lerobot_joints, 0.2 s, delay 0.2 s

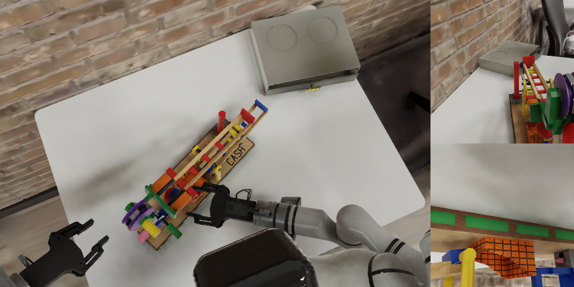R joints -25 111 -133 -93 -70 -26 -113, 245 17 91, 55 76 -34, -81 59 0, 51. L joints 15 -86 70 100 70 89 -100, 244 212 229, 34 -80 -50, -93 -36 -5, 34. Camera 116 27 990, 25 -11 -96, -39 -92 0
{"right_j1.pos": -25.3, "right_j2.pos": 111.4, "right_j3.pos": -133.3, "right_j4.pos": -93.0, "right_j5.pos": -70.4, "right_j6.pos": -26.3, "right_j7.pos": -113.2, "right_grip.pos": 82, "left_j1.pos": 14.7, "left_j2.pos": -85.6, "left_j3.pos": 70.4, "left_j4.pos": 100.1, "left_j5.pos": 69.5, "left_j6.pos": 88.7, "left_j7.pos": -100.1, "left_grip.pos": 56}

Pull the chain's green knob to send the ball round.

{"right_j1.pos": -25.1, "right_j2.pos": 111.2, "right_j3.pos": -133.5, "right_j4.pos": -93.0, "right_j5.pos": -70.2, "right_j6.pos": -26.1, "right_j7.pos": -113.3, "right_grip.pos": 83, "left_j1.pos": 25.0, "left_j2.pos": -92.2, "left_j3.pos": 70.3, "left_j4.pos": 102.7, "left_j5.pos": 72.2, "left_j6.pos": 90.9, "left_j7.pos": -95.3, "left_grip.pos": 54}
